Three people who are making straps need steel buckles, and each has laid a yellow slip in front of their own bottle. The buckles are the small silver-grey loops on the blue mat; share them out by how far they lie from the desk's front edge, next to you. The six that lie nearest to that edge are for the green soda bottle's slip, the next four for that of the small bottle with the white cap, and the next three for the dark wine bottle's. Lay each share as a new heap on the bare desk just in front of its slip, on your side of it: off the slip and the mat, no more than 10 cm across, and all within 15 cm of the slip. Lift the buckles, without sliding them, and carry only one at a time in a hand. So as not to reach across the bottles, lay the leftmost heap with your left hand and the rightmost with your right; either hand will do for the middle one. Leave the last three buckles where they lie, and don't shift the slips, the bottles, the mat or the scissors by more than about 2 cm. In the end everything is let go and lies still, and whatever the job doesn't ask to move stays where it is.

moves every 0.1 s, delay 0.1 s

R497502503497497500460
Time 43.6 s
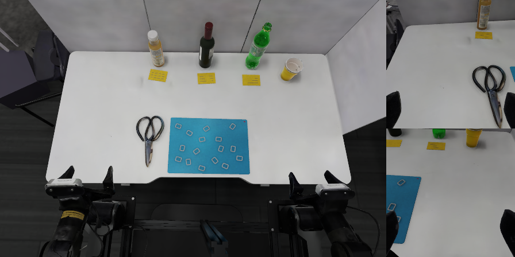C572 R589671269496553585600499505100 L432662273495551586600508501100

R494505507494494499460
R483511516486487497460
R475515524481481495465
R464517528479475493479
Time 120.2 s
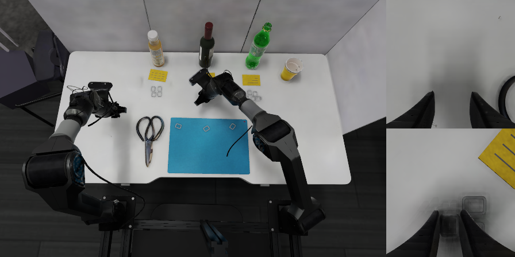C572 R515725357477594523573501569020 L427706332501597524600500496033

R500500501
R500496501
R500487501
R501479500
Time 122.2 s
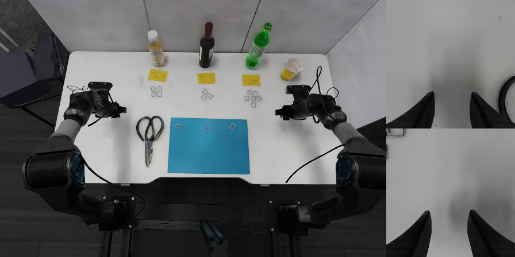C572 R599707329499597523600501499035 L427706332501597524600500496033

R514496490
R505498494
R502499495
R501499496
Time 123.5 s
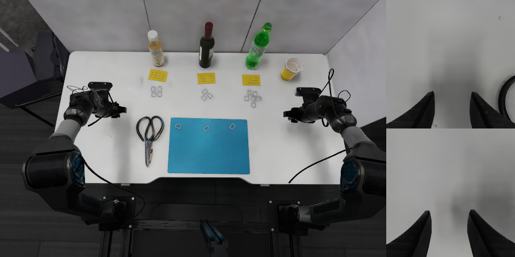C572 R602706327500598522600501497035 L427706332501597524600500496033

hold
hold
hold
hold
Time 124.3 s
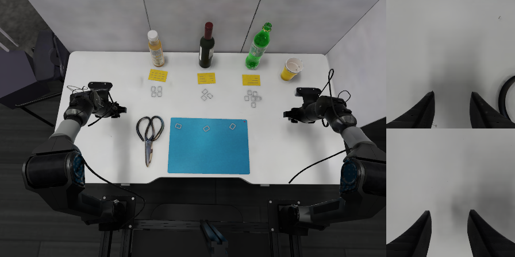C572 R602706326500598522600500498035 L427706332501597524600500496033

hold
hold
hold
hold
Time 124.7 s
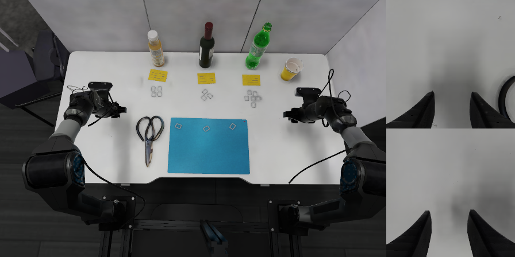C572 R602706326500598522600500498035 L427706332501597524600500496033

done
